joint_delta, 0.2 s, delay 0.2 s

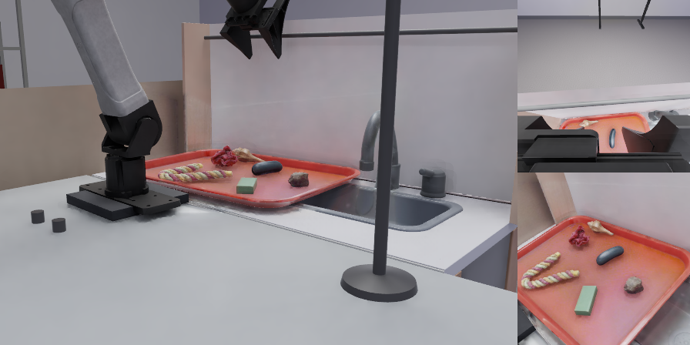R joints 0 67 69 -43 0 -1, 316 1 237, 75 0 -66, 2 -100 1, 74. Camera -447 -734 234, 70 68 -22, 70 -72 0

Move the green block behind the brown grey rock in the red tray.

R395443447474374385500
